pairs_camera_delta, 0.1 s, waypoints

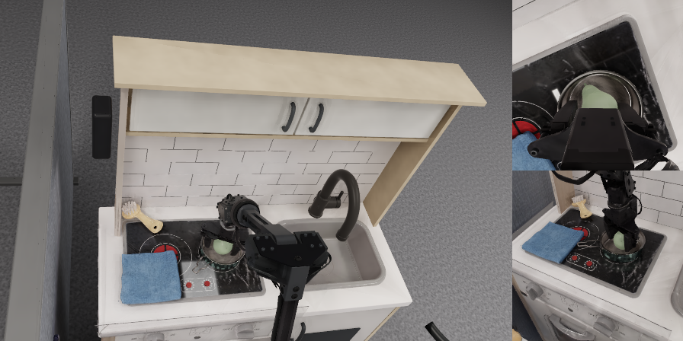R -71 155 1027, -21 57 79, 96 29 4, 49. Camera 886, 24 -66 -72

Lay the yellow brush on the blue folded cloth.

position x=-1 y=-1 z=-2 rotation rx=-0.7 ry=+0.4 rz=-0.1 grip=-1
